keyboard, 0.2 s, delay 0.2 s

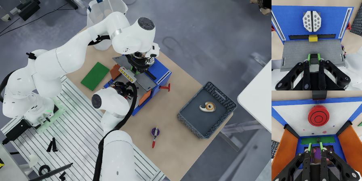R -36 1086 343, 41 81 42, -72 0 70, 28. L -1 925 398, -13 98 -14, 71 -1 -70, 27. Camera 1183, 0 96 29, 100 0 0

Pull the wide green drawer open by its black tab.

R> d8 f6 w11 L> d1 w2 i1 x26
